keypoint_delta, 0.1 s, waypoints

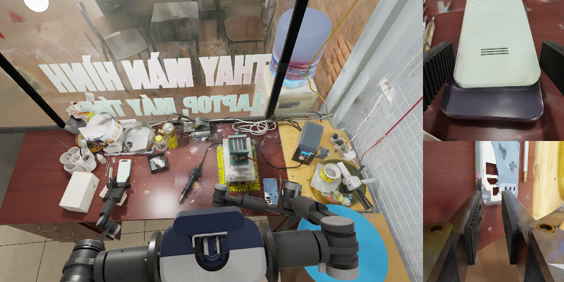R 250 1389 424, 75 63 21, 64 -77 1, 17. L -563 1394 580, -2 49 87, 100 1 2, 70. Camera 1426, -2 86 51, 100 3 0

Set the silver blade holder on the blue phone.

R512483511488512497497508498 L500500500458500499539501500
